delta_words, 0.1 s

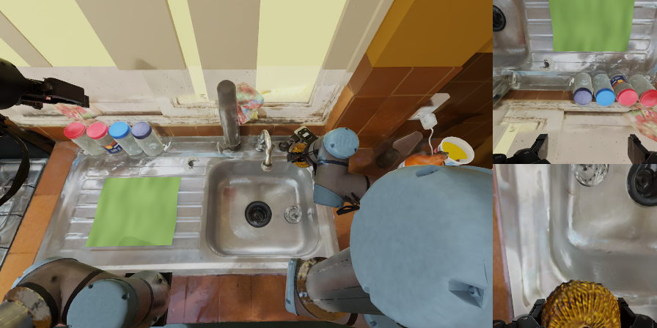R 218 729 382, -5 94 35, -100 -3 -5, 78. L -365 336 304, 0 87 48, -100 0 -1, 87. Camera 770, 0 90 44, 100 0 0

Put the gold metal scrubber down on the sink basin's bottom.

R left 50 down 26 near 69 tipaway 1 cw 17 tipleft 4 close 41
